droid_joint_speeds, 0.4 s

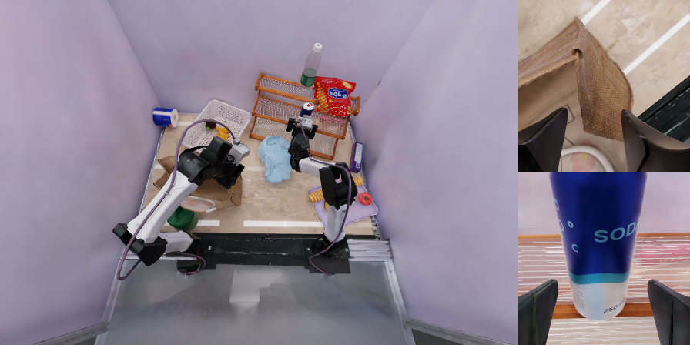R joints 21 120 71 59 39 -8, 565 -204 202, 94 -31 13, -32 -95 2, 80. L joints -36 76 87 -69 4 5, 230 131 254, 40 -36 -84, -66 -75 1, 47. Camera -108 49 967, 45 -4 -89, 0 -100 5

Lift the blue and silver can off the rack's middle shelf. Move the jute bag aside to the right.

[-0.04, 0.08, 0.14, -0.06, -0.04, 0.01, 0.07, 0.01, -0.03, -0.14, 0.12, 0.01, 0.00, 0.46]
